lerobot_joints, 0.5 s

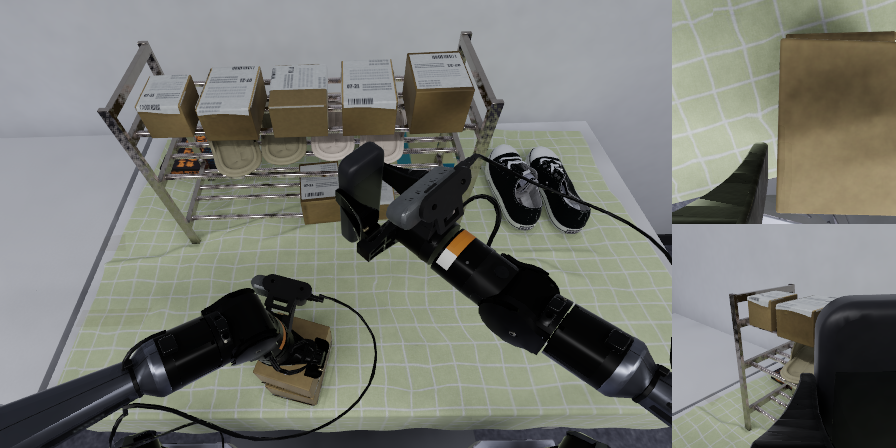R joints 43 70 -56 0 -11 1, 300 -16 407, 73 69 0, 69 -73 -1, 62. L joints -56 77 -55 8 65 -41, 168 110 148, 15 -4 -99, -28 -96 0, 99. Camera -5 7 749, 58 3 -82, 0 -100 -3
{"right_j1.pos": 43.3, "right_j2.pos": 69.6, "right_j3.pos": -55.9, "right_j4.pos": -0.4, "right_j5.pos": -10.9, "right_j6.pos": 1.0, "right_grip.pos": 62, "left_j1.pos": -56.3, "left_j2.pos": 76.7, "left_j3.pos": -55.5, "left_j4.pos": 8.0, "left_j5.pos": 65.4, "left_j6.pos": -41.4, "left_grip.pos": 99}

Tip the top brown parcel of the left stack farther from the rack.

{"right_j1.pos": 43.3, "right_j2.pos": 69.6, "right_j3.pos": -55.9, "right_j4.pos": -0.4, "right_j5.pos": -10.8, "right_j6.pos": 1.0, "right_grip.pos": 21, "left_j1.pos": -56.6, "left_j2.pos": 78.0, "left_j3.pos": -56.3, "left_j4.pos": 7.5, "left_j5.pos": 65.5, "left_j6.pos": -41.1, "left_grip.pos": 100}
